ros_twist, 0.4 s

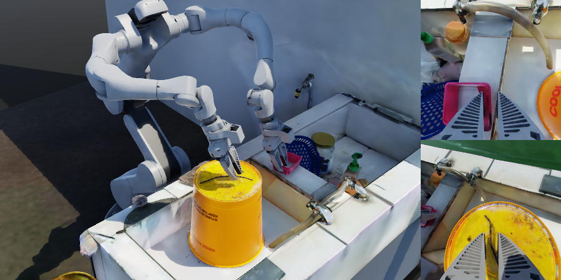R 620 -89 169, 31 25 -91, 38 -92 -12, 26. L 604 198 50, 23 23 -94, 18 -96 -19, 27. Camera 1535 -1038 1218, -61 55 -56, 67 74 0

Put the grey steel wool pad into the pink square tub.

right_twist: {linear: {x: -0.013, y: -0.013, z: 0.049}, angular: {x: 0.00, y: -0.02, z: 0.02}}
right_gripper: {position: 0.028}
left_twist: {linear: {x: -0.006, y: 0.000, z: 0.025}, angular: {x: 0.01, y: 0.00, z: 0.00}}
left_gripper: {position: 0.028}
